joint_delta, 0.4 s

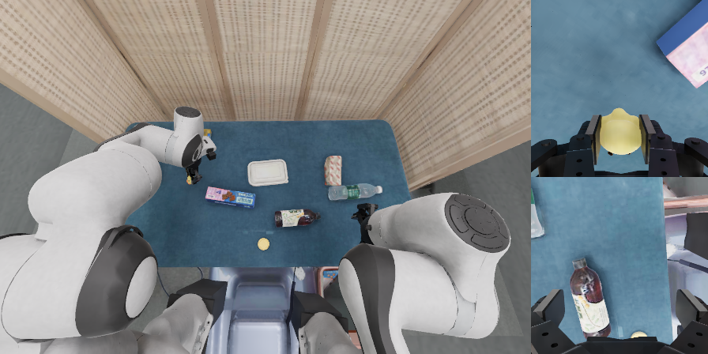R joints -1 -42 1 -154 1 113 45, 331 -247 314, 2 0 -100, -100 1 -2, 85. L joints -7 23 11 -118 11 122 0, 506 333 98, -32 22 -92, -72 -68 9, 30. Camera 266 -6 876, 34 4 -94, 12 -99 0

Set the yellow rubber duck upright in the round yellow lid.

L479420484421493516468501
